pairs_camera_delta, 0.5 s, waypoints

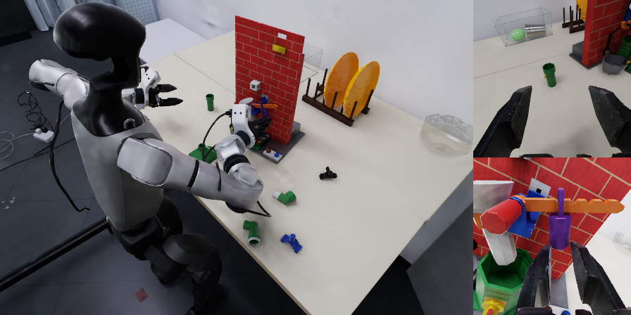R 83 -109 894, 62 -53 58, 73 11 -67, 18. L -193 -205 984, 85 -15 50, 43 74 -52, 59. Camera 683, 0 -70 -72

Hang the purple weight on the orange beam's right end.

R: position x=+8 y=+2 z=-7 rotation rx=+0.0 ry=-0.2 rz=+0.1 grip=-18 | L: position x=+0 y=+0 z=+0 grip=+1
